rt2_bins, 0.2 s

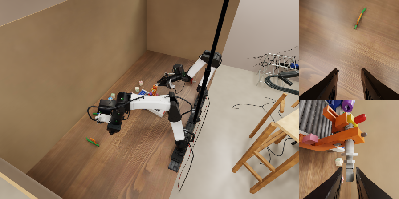R 340 -147 141, 76 60 -26, 33 -2 94, 23. L 363 434 243, 31 14 -94, 41 -91 0, 36. Camera -65 832 1046, 31 -62 -72, -90 -44 0

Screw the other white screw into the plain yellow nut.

0 128 128 128 128 128 128 193 128 128 128 128 128 128 151
